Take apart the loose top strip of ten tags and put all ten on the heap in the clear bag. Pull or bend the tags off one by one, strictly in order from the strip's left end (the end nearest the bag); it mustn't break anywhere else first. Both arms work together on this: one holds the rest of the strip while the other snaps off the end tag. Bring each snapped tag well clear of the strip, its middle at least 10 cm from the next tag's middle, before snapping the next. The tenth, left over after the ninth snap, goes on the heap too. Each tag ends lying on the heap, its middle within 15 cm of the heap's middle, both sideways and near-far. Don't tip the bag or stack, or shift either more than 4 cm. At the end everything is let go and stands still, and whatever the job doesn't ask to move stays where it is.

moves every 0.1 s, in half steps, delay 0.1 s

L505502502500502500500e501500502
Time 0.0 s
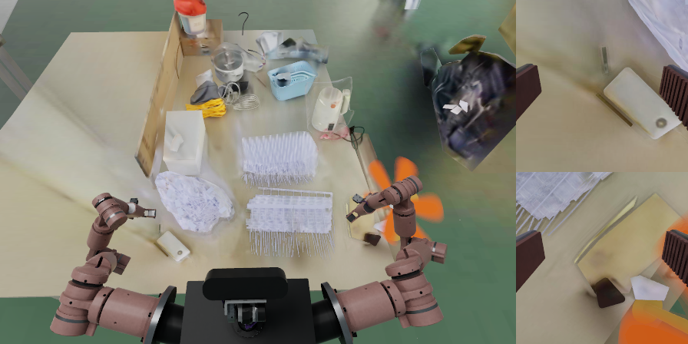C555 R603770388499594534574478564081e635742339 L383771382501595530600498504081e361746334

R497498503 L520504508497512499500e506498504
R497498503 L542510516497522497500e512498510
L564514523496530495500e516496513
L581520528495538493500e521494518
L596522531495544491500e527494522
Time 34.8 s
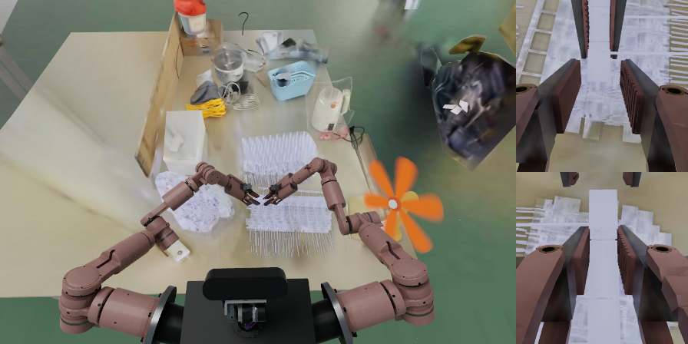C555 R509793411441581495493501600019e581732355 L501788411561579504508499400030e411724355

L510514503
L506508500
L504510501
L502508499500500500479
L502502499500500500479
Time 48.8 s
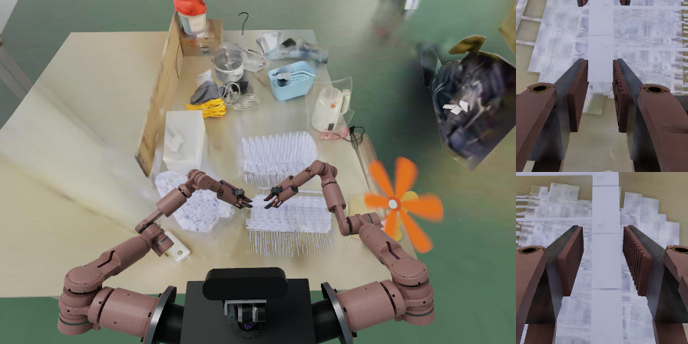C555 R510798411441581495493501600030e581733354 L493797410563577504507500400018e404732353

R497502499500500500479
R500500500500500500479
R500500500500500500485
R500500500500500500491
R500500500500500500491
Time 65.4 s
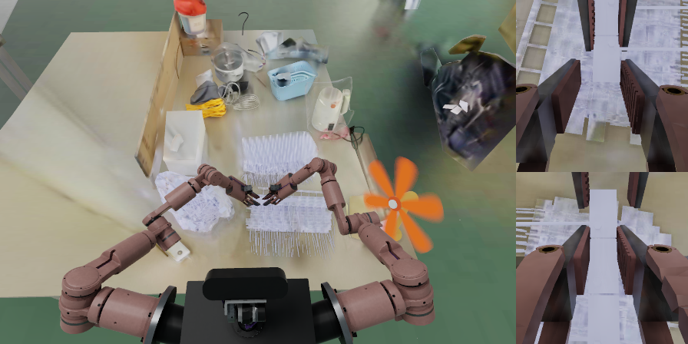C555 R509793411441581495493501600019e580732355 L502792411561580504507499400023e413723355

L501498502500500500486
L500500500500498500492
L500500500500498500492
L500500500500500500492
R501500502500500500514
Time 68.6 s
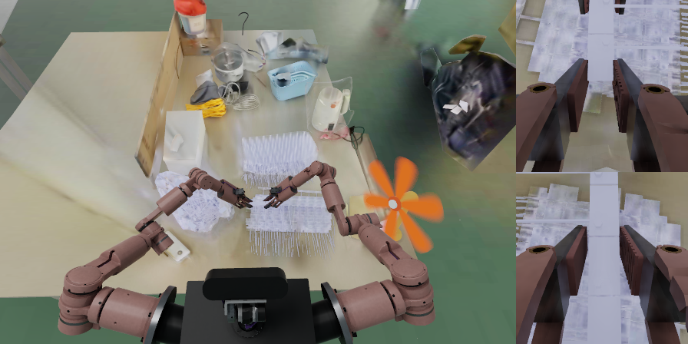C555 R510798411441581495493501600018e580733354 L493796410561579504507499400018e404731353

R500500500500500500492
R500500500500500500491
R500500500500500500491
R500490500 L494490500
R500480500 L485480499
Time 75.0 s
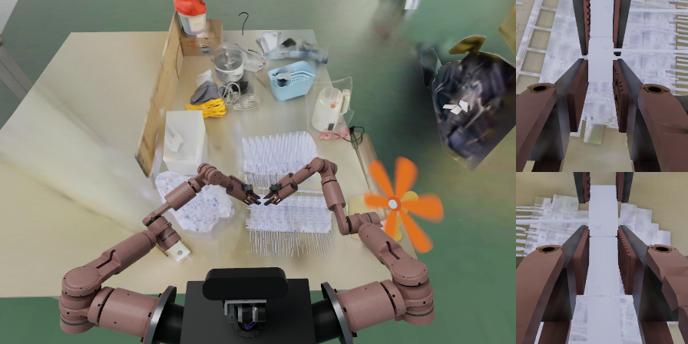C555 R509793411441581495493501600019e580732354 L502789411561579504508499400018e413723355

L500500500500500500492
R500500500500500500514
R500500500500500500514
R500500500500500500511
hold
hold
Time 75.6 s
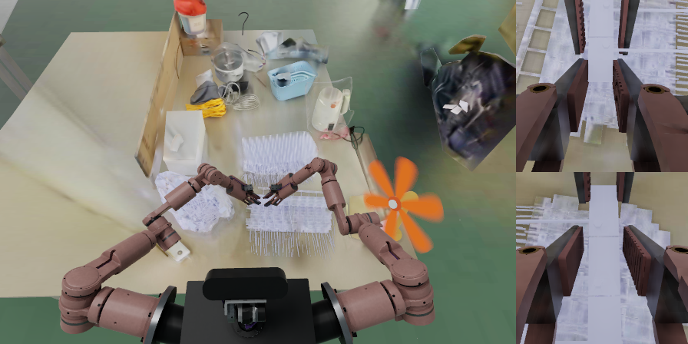C555 R509793411441581495493501600030e580732354 L502789411561579504508499400018e413724355

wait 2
R503500501 L496512499
R505500502 L492522501
R504500501 L493522498
R504500501 L493520498
R504500501 L489524500
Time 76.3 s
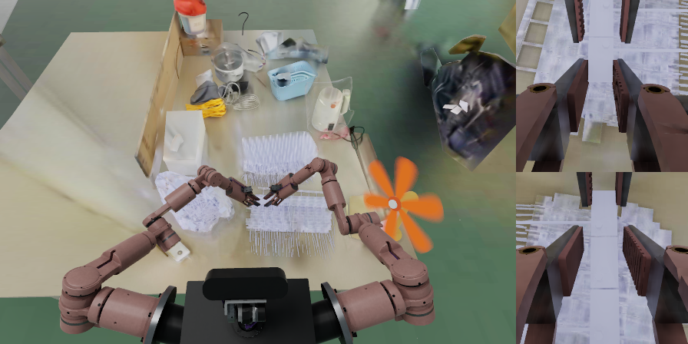C555 R510793411441581495493501600030e581732354 L501794410561579504507500400018e411726354

R504500501 L489520500
R504500501 L484508497
R504500501 L475502496
R504500501 L480502499
R503508501 L480504499
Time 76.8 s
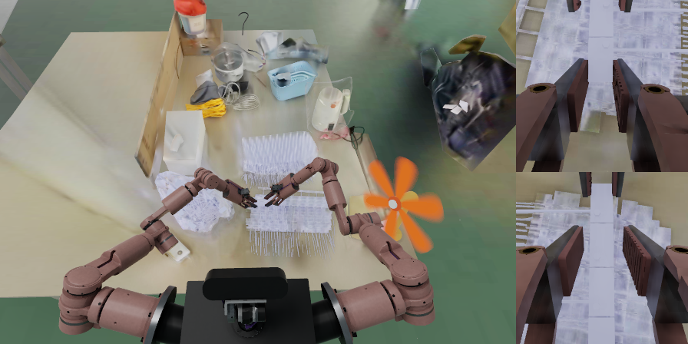C555 R511793411441581495493501600030e581733354 L497796410561579504507499400018e408729354

R503514501 L476500498
R504512501 L480502499
R497514499 L487502500
R491514499 L489500498
R491510499 L491500499
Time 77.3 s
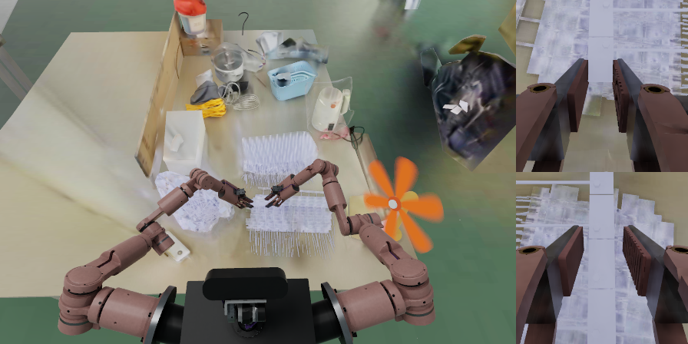C555 R511796411441581495493501600030e581733354 L493796410561579504507499400018e405731353

R494508500 L496502499
R492510501
R494506500
R497500499500500500479
R500500500500500500479
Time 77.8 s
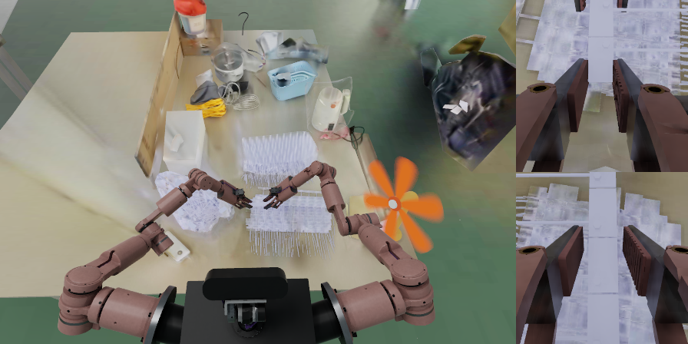C555 R509798411441581495493501600024e580733354 L493796410561579504507499400018e404732353

R500500500500500500486
R500500500500500500492
R500500500500500500491
R500500500500500500491
R500490500 L494488500
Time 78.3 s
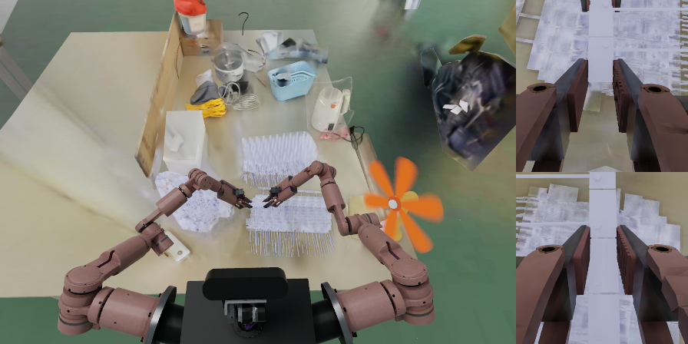C555 R509798411441581495493501600019e580733354 L492796410561579504507499400018e403732353

R500478500 L487478498
R501474502 L481476501
R501476502 L477476500
R503488501 L485488499
L496496501
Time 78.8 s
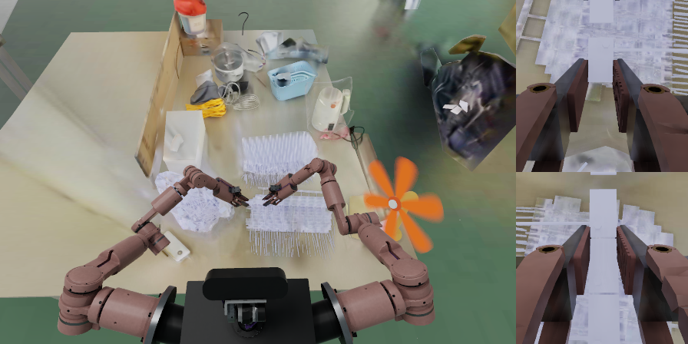C555 R509793411441581495492501600019e580732354 L488791410561579504507500400018e399732353

hold
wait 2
L473502508498496501490e483504500
L400502528497488503490e442508500
L315498548495478508490e396510495
L262488549495472515490e371504490
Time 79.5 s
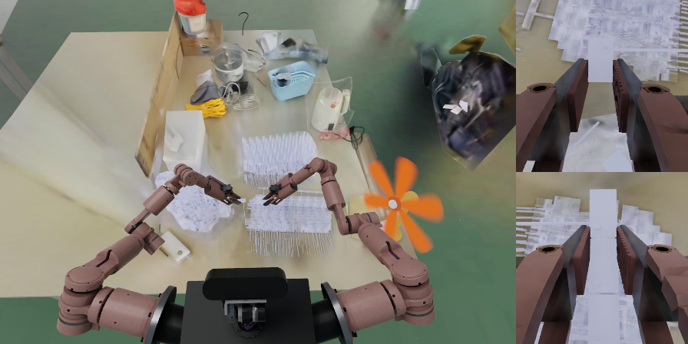C555 R509793411441581495492501600019e580732354 L467791415558581507516497401018e388733352

L254474537499474515490e367496481
L285470519501480515490e385490476
L362478506502486512490e427488482
L446490503502494506490e472494493
L490498502
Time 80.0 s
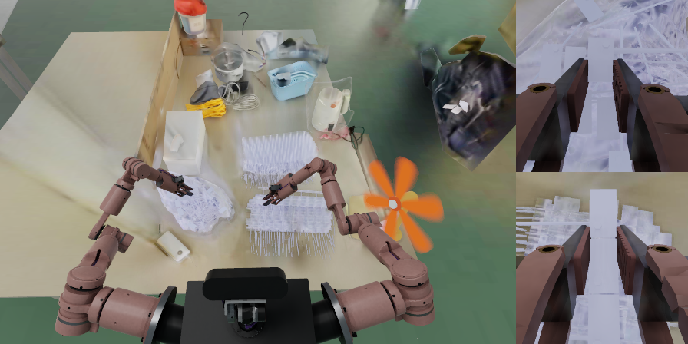C555 R509793411441581495492501600019e580732354 L423785420547587516532501405018e364732349

hold
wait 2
L500508500
L500514500
L500514500
L500510500
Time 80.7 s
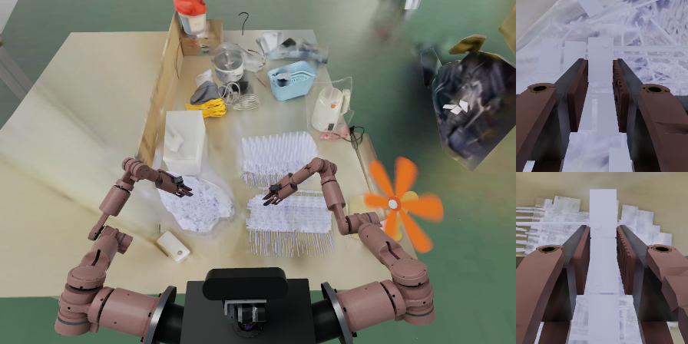C555 R509793411441581495492501600019e580732354 L423787420547587516532500405018e364733348

L499504498498500501514
L499500498500500500514
L501500502500500500511
L500500500
hold
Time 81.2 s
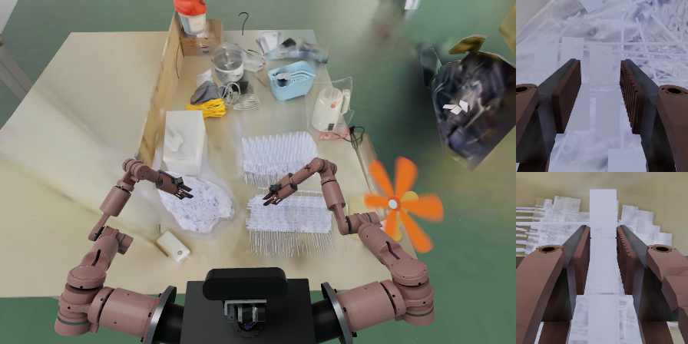C555 R509793411441581495492501600019e580732354 L423788420547587515532499405030e364733348

hold
hold
L506476498
L512452498
L511466500
L504490501
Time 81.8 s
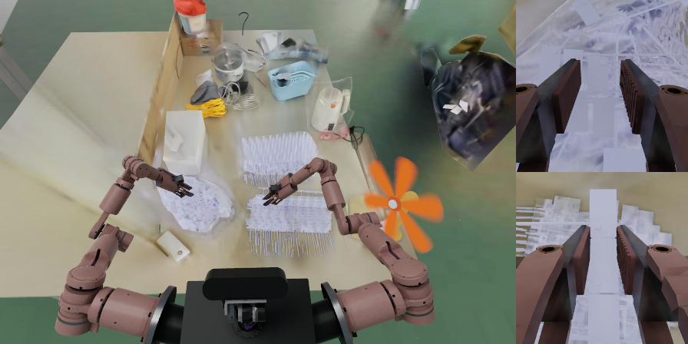C555 R509793411441581495492501600019e580732354 L425781420547587516532500405030e366731350

hold
hold
L520504501499502498500e511502502
L577512506499506492500e543504514
L650522507497510486500e583502523
L702522498498516484500e617494528
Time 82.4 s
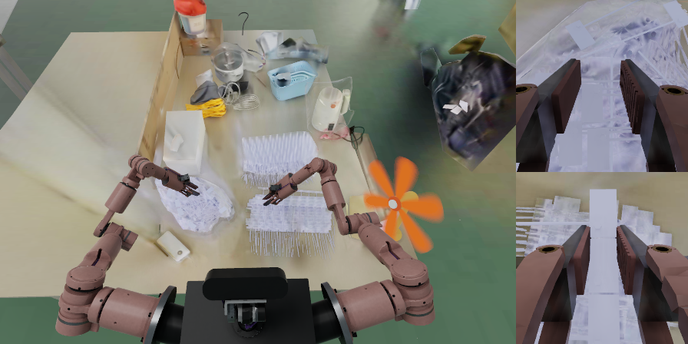C555 R509793411441581495492501600019e580732354 L441785421552584512528497404030e375731352

L732516481501520485500e635484525
L734510463503522490500e640472517
L709502453506524493500e632464507
L664496455508520497500e606466498
L599496468504512501500e566476495
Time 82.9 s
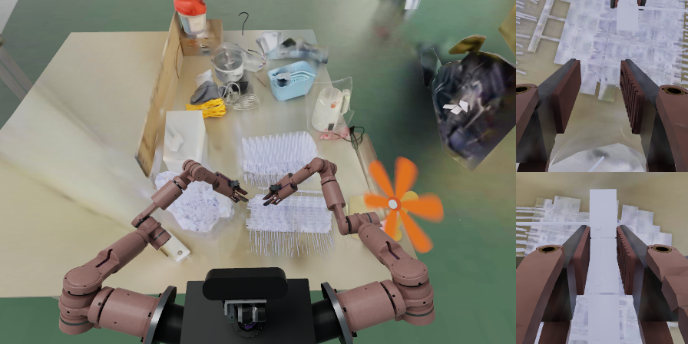C555 R509793411441581495492501600019e580732354 L495788413561579505510498400030e404726356

L538496486e525490497
L509498497
hold
hold
hold
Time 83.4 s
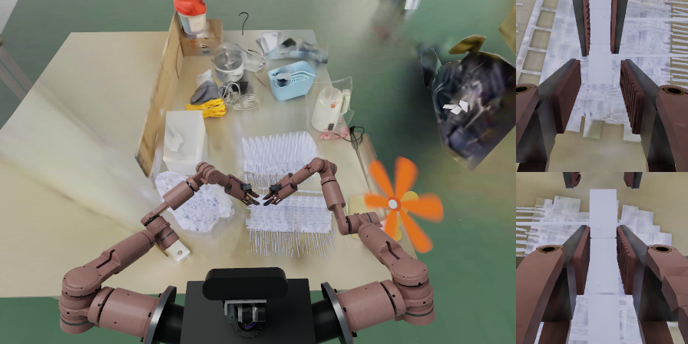C555 R509793411441581495492501600019e580732354 L501787410561579504507499400030e411723355

L506508500
L513518502
L511514500
L506508500
L503512501
L502508499499500498479
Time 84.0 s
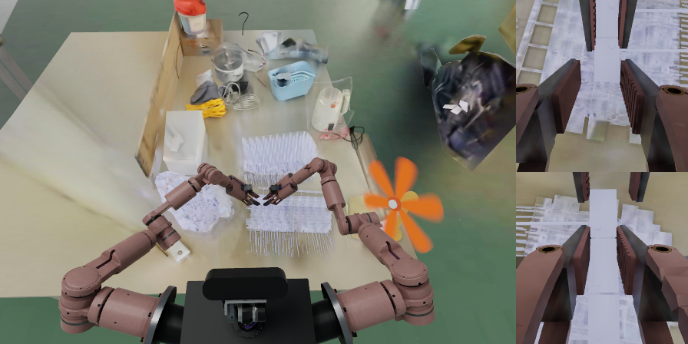C555 R509793411441581495493501600019e580732354 L501791412560580504508500400030e413722355

L501502497500500500479
L498502501500500500486
L500500500500500500492
L500500500500500500492
L500500500500500500492
R500500500500500500514
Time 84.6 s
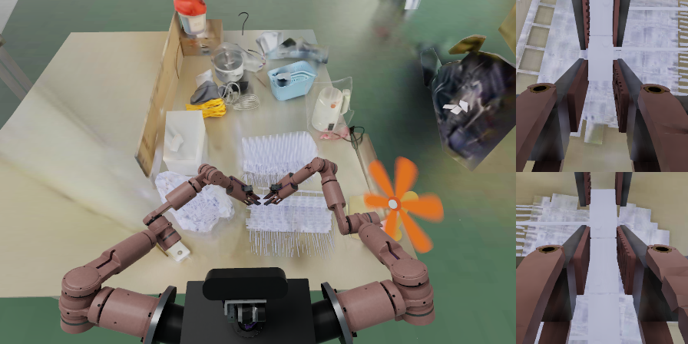C555 R510793412441581496493501600019e580732355 L502791411561579504507499400018e413723355

R500500500500500500514
R500500500500500500511
hold
hold
hold
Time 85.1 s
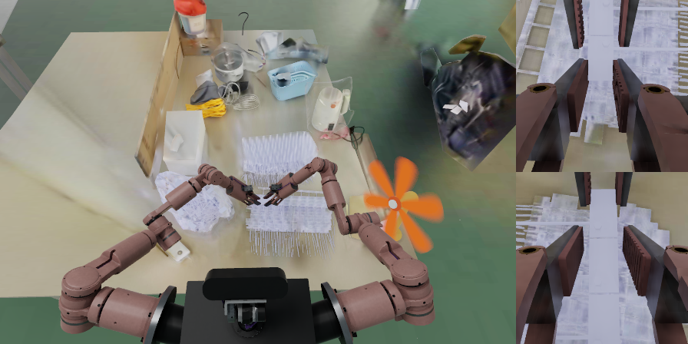C555 R510793411441581495493501600030e580732355 L502791411561579504507500400018e413723355

hold
R503500501 L496512499
R506500500 L491522499
R504500501 L493516498
R504498501 L491516499
R504498501 L487520500
R504500501 L491516499
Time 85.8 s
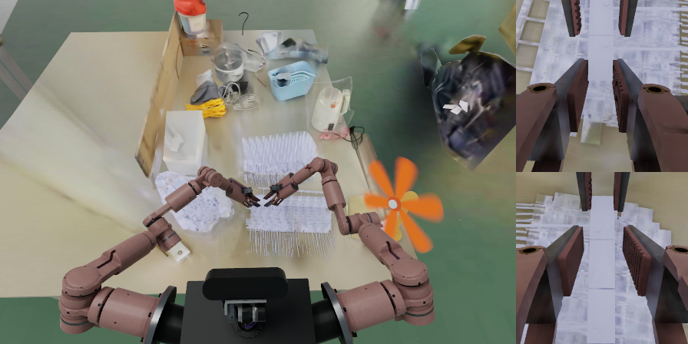C555 R510793411442581495492500600030e581732354 L501796410561579504507499400018e412725354

R504500501 L485506499
R504500501 L476500498
L480502499
R503510501 L480502499
R503516501 L478500499
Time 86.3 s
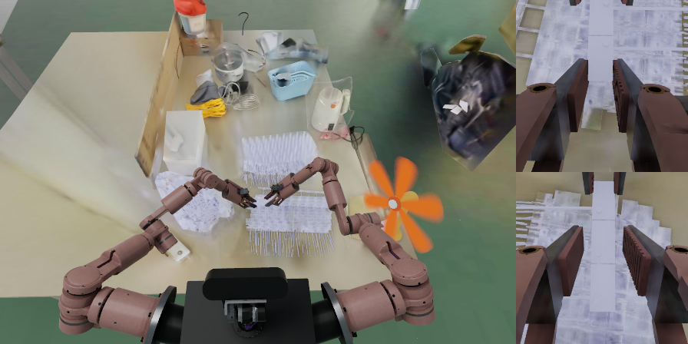C555 R511793411442581495492501600030e581733354 L497796410561579504506500400018e408728354

R504514499 L480502499
R497512499 L487500498
R491514499 L489500500
R492510501 L492502501
R494508500
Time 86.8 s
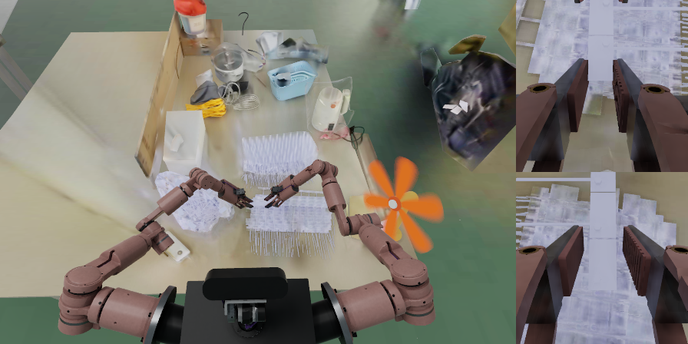C555 R511797411441581495493501600030e581733354 L493796410561579504507500400018e405731353

R491510499
R493506498
R497502499500500500479
R500500500500500500479
R501500502500500500486
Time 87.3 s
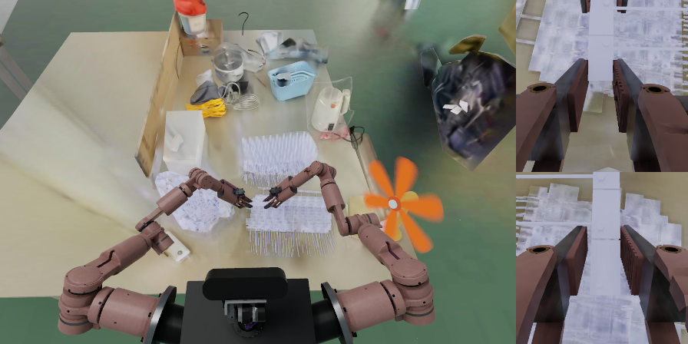C555 R509799411441581495493501600019e580733354 L493796410561579504507500400018e404731353

R501500502500500500491
R502500499500500500491
R500500500500500500491
R501490502 L493488498
R500478500 L487478498
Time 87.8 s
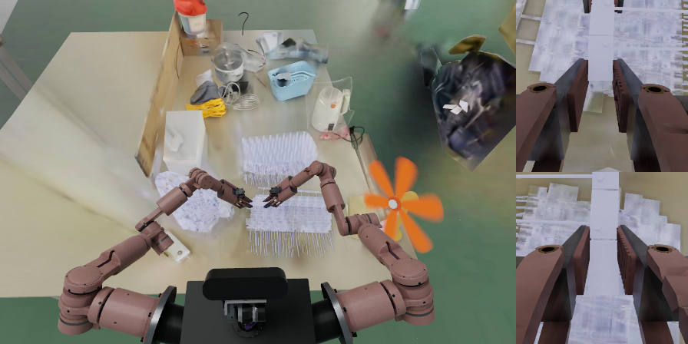C555 R509798411441581495492501600019e580733354 L492795410561579504507500400018e404731354

R500474500 L481476501
R500476500 L477476500
R502488499 L485486499
L496498499
hold
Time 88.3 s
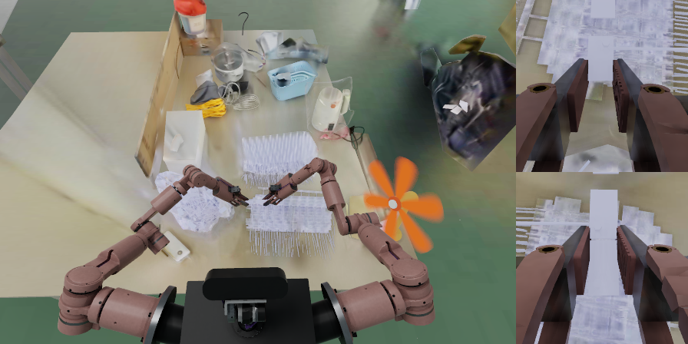C555 R509793411441581495492501600019e580732354 L488791410561579504507500400018e398731354

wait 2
L468502516499494503490e484500502
L386504550497484510490e446494509
L302500581497474514490e404486512
L259486586497470516490e384476508
L274474568499472515490e394472502
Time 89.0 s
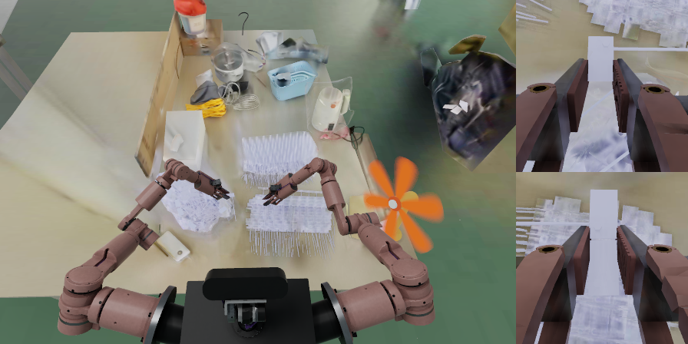C555 R509793411441581495492501600019e580732354 L446790425551585513526499403018e384729355

L347476541500480511490e429478498
L440490516499492504490e472490500
L491496503
hold
hold
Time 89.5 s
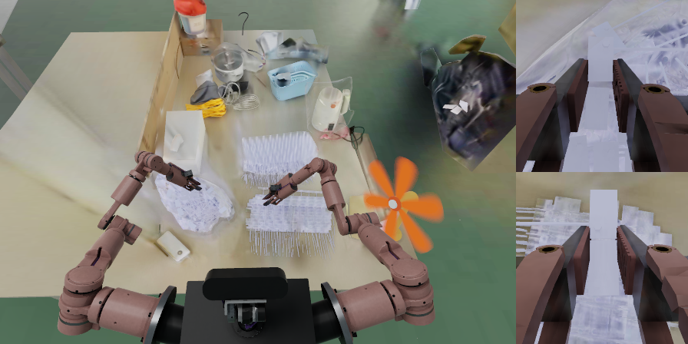C555 R509793411441581495492501600019e580732354 L432787429547587516532500405018e373726355

hold
L500508500
L500514500
L500514500
L500510500
L500504500500500500514
L499500498500500500514
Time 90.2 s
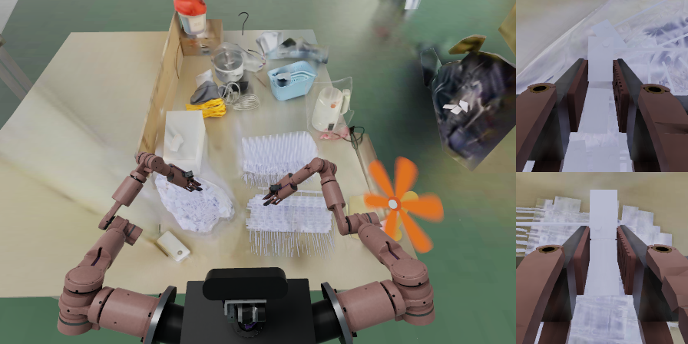C555 R509793411441581495492501600019e580732354 L432789429547587515532500405020e374727355

L500500500500500500511
hold
hold
hold
hold
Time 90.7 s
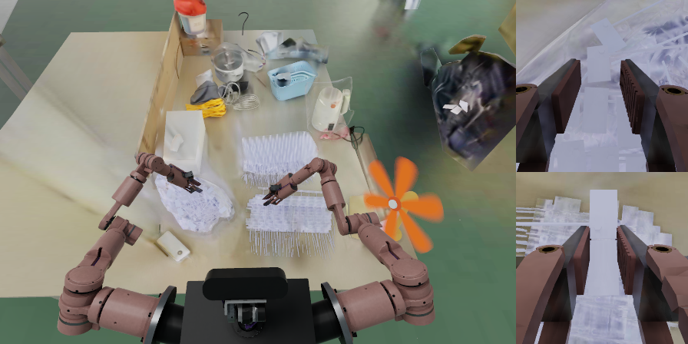C555 R509793411441581495492501600019e580732354 L432790429547587515532499405030e374726355

L506476498
L513452495
L510466498
L503492501
hold
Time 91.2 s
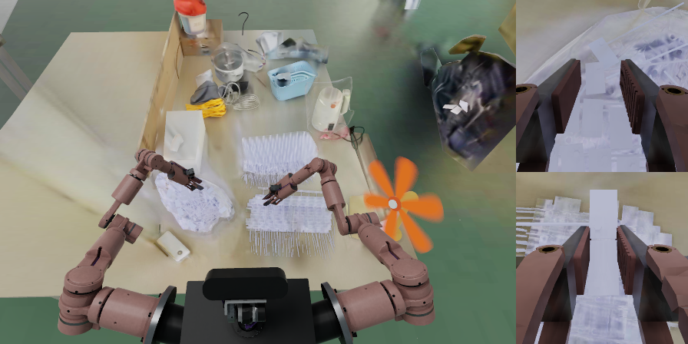C555 R509793411441581495492501600019e580732354 L435784429547587516531500405030e376725356

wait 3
L529504498499502498500e516502503
L606514487499510492500e556506507
L697518468502520487500e603506509
L748514445501526485500e636500504
L755504423503528486500e643492495
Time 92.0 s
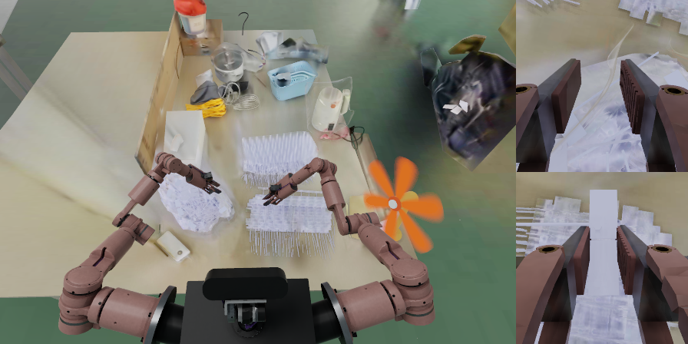C555 R509793411441581495492501600019e580732354 L469788422556583509520497402030e390726357

L720494419504524488500e620488486
L638492441504516492500e579488488
L555494476501508497500e532494495
L509500497
hold
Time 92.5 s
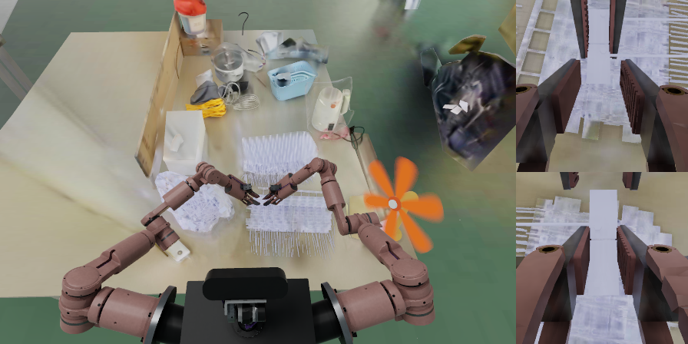C555 R509793411441581495492501600019e580732354 L501787410561579503507499400030e411724355

hold
hold
L506508500
L515518501
L511514500
L506510498
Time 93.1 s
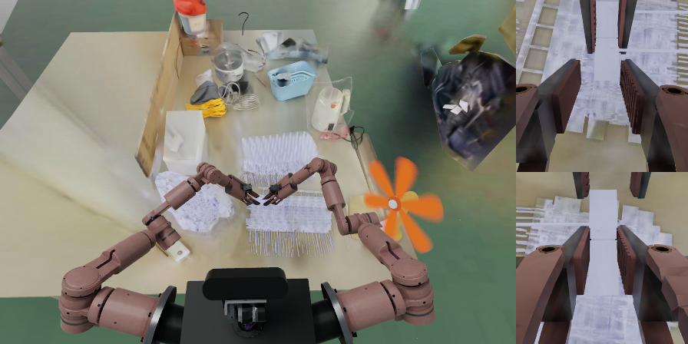C555 R509793411441581495492501600019e580732354 L502790411561579504508499400030e413723355

L504514499
L502508499500500500479
L500502500500500500479
L500500500500500500486
L500500500500500500492
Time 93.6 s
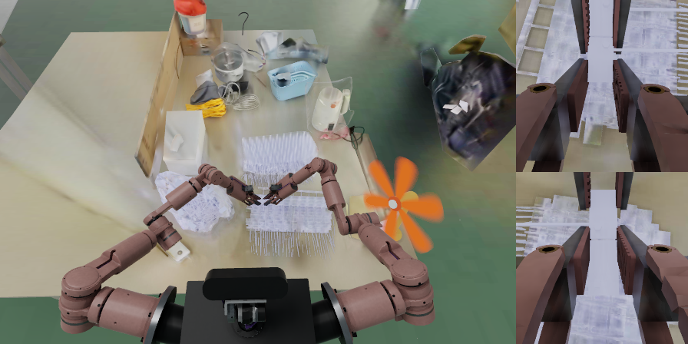C555 R509793411441581495493501600019e580732354 L503791411561579504507499400018e414722355

L500500500500500500492
L500500500500500500492
R500500500500500500514
R500500500500500500514
R500500500500500500511
hold
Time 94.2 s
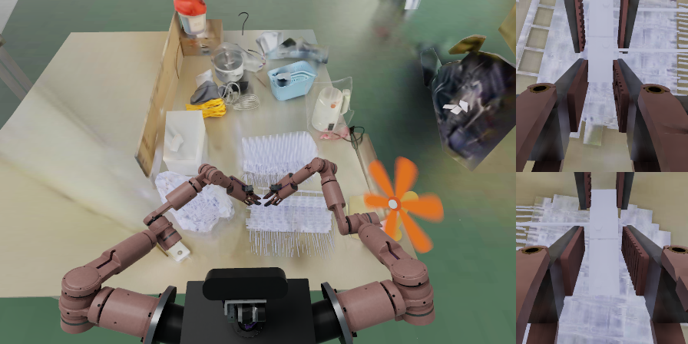C555 R509793411441581495493501600030e580732354 L503791411561579504507499400018e414723355

hold
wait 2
R503500501 L496512499
R507500502 L492524501
R504500501 L494518500
R504500501 L491518499
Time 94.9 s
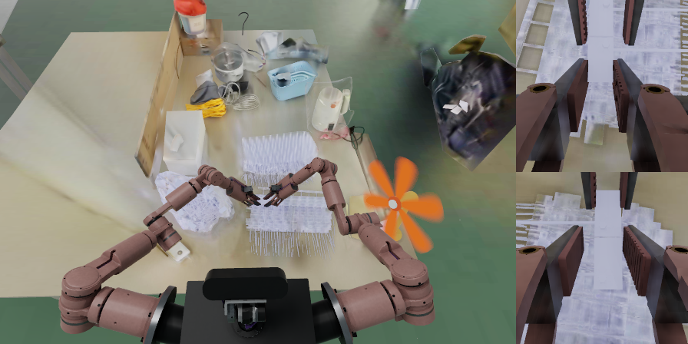C555 R510793411442581495492501600030e580732354 L502794411561579504507499400018e413724355

R504500501 L487522498
R504498501 L490518497
R504498501 L485508499
R504502501 L476500498
R503502501 L478500499
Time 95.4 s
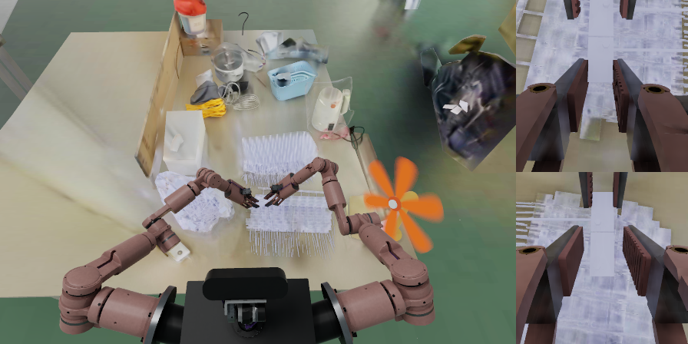C555 R511793411442581495492501600030e581733354 L498796410562579504507499400018e410727354

R503508501 L478502499
R504514501 L478502499
R503512501 L480502499
R496512499 L485500499
R491514499 L487500500
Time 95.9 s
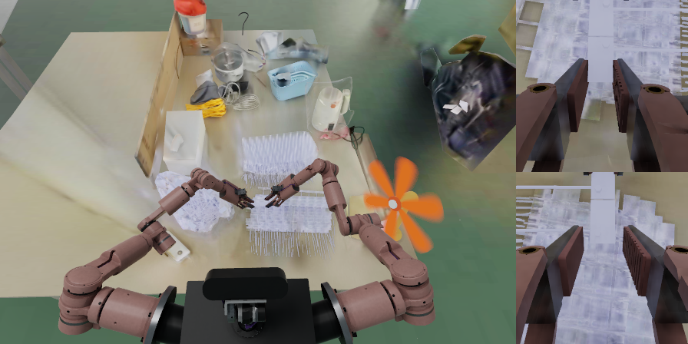C555 R511796411442581495493501600030e581733354 L494796410562579503506499400018e406730353

R493510498 L491502499
R494508500 L496502499
R492510501
R494506500
R497502499500500500479
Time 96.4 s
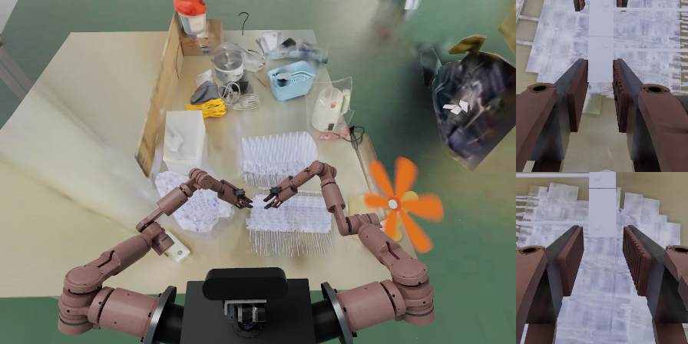C555 R510799411441581495493501600030e580733354 L493796410562579503507499400018e405731353

R500500500500500500479
R500500500500500500486
R500498500500500500492
R500498500500500500492
R500500500500500500492
R500490500 L494488500
R500480500 L487478498
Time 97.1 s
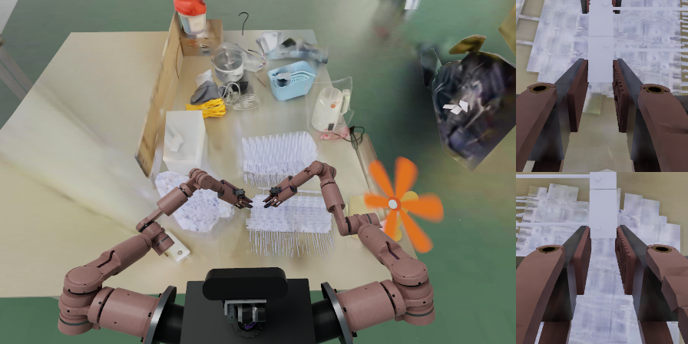C555 R509797411441581495493501600018e580733354 L493795410561579503506499400018e404731353

R501476502 L480476499
R501476502 L477478500
R503486501 L485488501
R500496500 L496496501
hold
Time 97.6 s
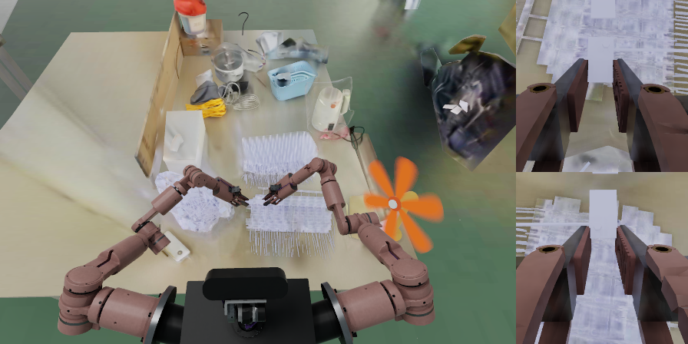C555 R509793411441581495492501600018e580732354 L488791410561579504507500400018e398732354

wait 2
L470500511499494503490e481506501
L390500536496484508490e439508501
L302496560496474512490e393508499
L260486560497470516490e374500493
L275478544500472517490e385492489
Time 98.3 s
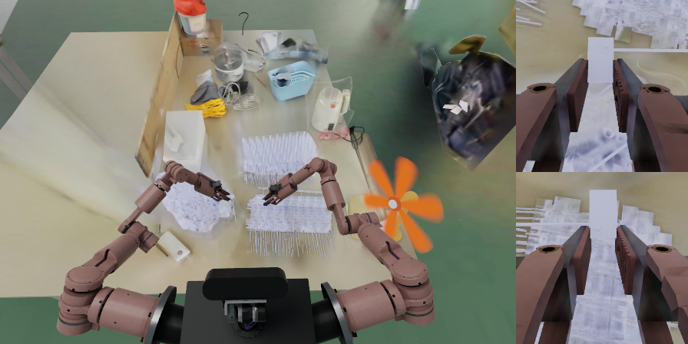C555 R509793411441581495492501600018e580732354 L453790420553584511523498403018e385733353

L349480523500480513490e424492490
L437492508500492506490e469494496
L490500502
hold
hold
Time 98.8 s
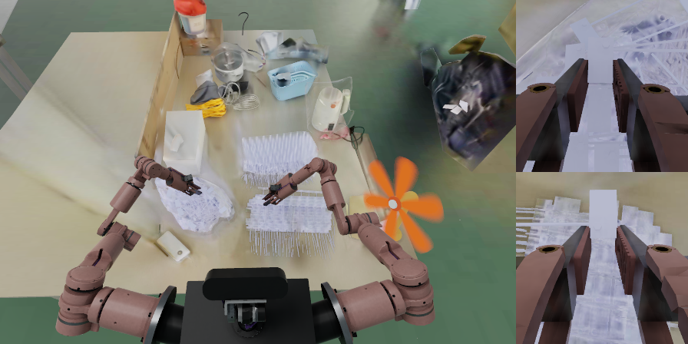C555 R509793411441581495492501600018e580732354 L433787423547587516532500405018e371732352

hold
L500506500
L500512500
L500514500
L500510500
